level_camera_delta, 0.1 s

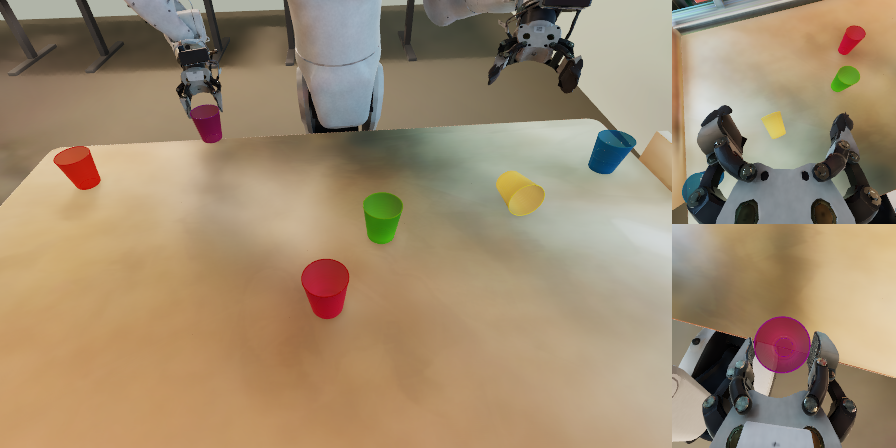R -353 471 900, 25 60 -76, -95 1 -31, 77. L 330 302 637, -21 54 -82, -97 1 26, 120. Camera 552, -2 70 71, 100 3 0

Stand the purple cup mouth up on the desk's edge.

R499504500500500500478
